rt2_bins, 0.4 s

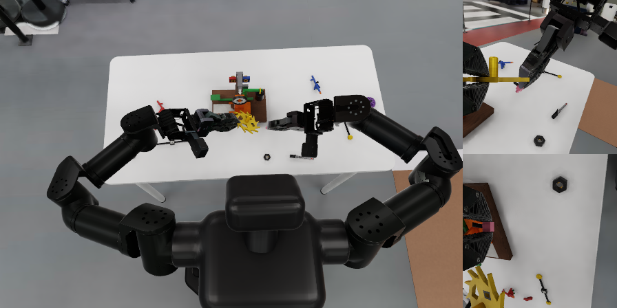R 426 -89 147, 18 59 -79, -6 81 59, 12. L 417 37 224, 22 -83 -51, -38 40 -83, 6. Camera -24 57 1250, 30 0 -95, -2 -100 -1

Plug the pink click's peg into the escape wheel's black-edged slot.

0 128 132 142 141 98 173 255 128 128 128 128 128 128 255
